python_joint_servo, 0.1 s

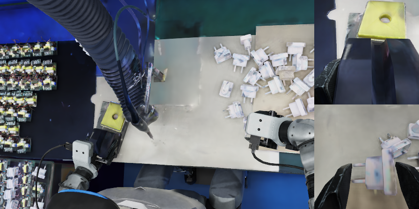R joints -3 -67 20 4 26 -10 63, 197 -189 52, 11 71 -69, 98 -17 -2, 50. L joints 50 27 15 -43 -22 24 -16, 150 214 40, 77 -15 -62, -19 -98 0, 72. Camera 153 -200 860, 12 30 -95, 4 -95 -29
right.servo_j([-0.044, -1.161, 0.350, 0.065, 0.454, -0.169, 1.099])
right.gripper.move(0.050)
left.servo_j([0.873, 0.463, 0.254, -0.754, -0.381, 0.422, -0.275])
left.gripper.move(0.072)

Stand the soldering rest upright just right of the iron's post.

right.servo_j([-0.054, -1.126, 0.333, 0.226, 0.459, -0.236, 1.127])
right.gripper.move(0.040)
left.servo_j([0.878, 0.483, 0.244, -0.746, -0.401, 0.411, -0.249])
left.gripper.move(0.056)
